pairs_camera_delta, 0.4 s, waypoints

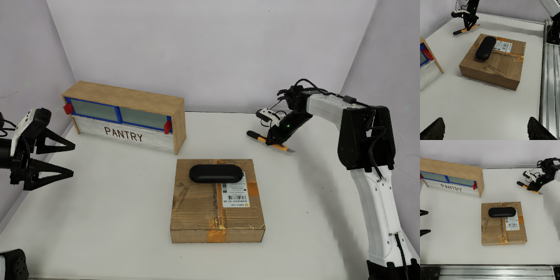R 225 2 963, -40 49 77, -64 45 -62, 25. L -301 41 548, 85 14 51, 32 63 -71, 82. Camera 678, 2 -74 -67

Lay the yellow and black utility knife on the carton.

R: position x=-52 y=-43 z=-78 rotation rx=+5.3 ry=-5.2 rz=-3.7 grip=-18 | L: grip=+1
